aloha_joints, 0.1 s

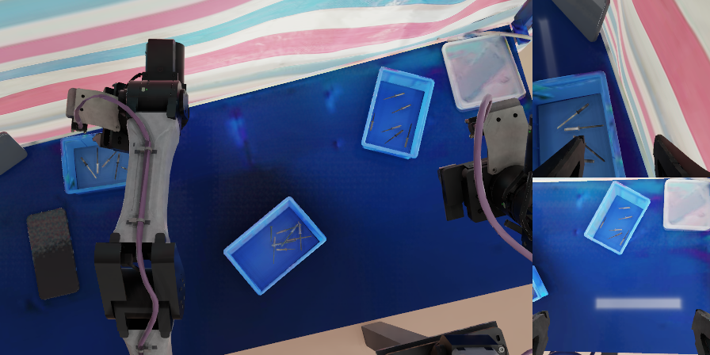R joints -13 74 90 -80 -6 -12, 270 -273 313, 45 0 -89, 1 -100 0, 90. L joints -14 140 122 -66 -46 -86, 505 228 106, 23 69 -69, 96 -29 3, 42. Camera 190 27 1122, 16 -4 -99, -24 -97 0
[-0.243, 2.449, 2.125, -1.158, -0.806, -1.497, 0.47, -0.229, 1.296, 1.579, -1.395, -0.109, -0.212, 1.00]

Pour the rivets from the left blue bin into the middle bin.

[-0.249, 2.462, 2.130, -1.201, -0.834, -1.504, 0.46, -0.229, 1.296, 1.579, -1.395, -0.109, -0.212, 1.00]
